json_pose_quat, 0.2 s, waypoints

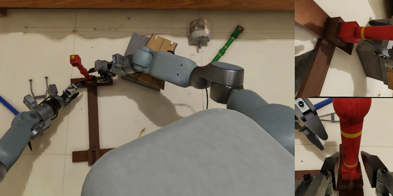R 512 116 99, 28 81 -51, 95 -32 0, 34. L 482 159 88, 36 -74 -56, 11 -56 82, 100. Camera 93 13 1203, 20 -9 -98, -41 -91 0
{"right": {"position": [0.512, 0.116, 0.099], "rotation": [0.288, -0.707, -0.505, -0.403], "gripper": 0.034}, "left": {"position": [0.482, 0.159, 0.088], "rotation": [0.448, 0.873, 0.134, 0.139], "gripper": 0.100}}

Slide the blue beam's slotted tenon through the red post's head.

{"right": {"position": [0.504, 0.092, 0.115], "rotation": [0.289, -0.707, -0.504, -0.403], "gripper": 0.035}, "left": {"position": [0.481, 0.159, 0.088], "rotation": [0.450, 0.872, 0.131, 0.139], "gripper": 0.101}}
